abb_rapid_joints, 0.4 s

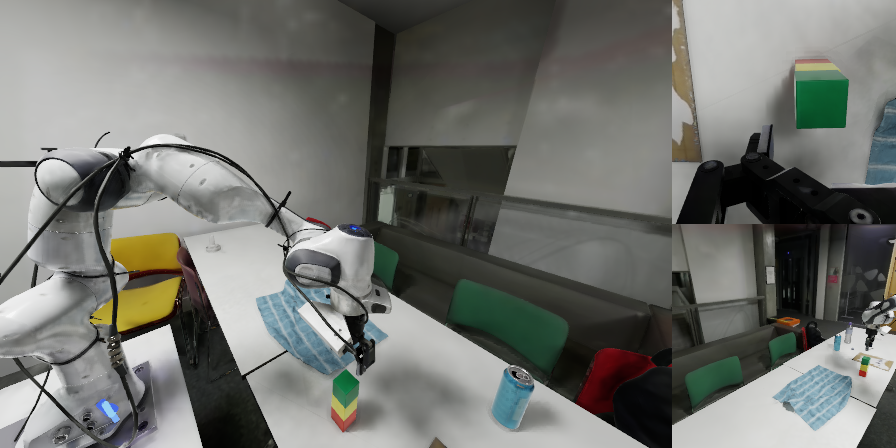R joints -35 20 -8 -107 3 126 -43, 463 -424 222, -1 0 -100, 1 100 0, 88. Camera 158 -706 708, 64 70 -31, 74 -67 3
MoveAbsJ [-35.5,19.8,-7.6,-106.5,3.2,125.8,-43.3], vmax, fine, tool0;
g_MoveTo 87.6;

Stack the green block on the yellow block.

Stop;
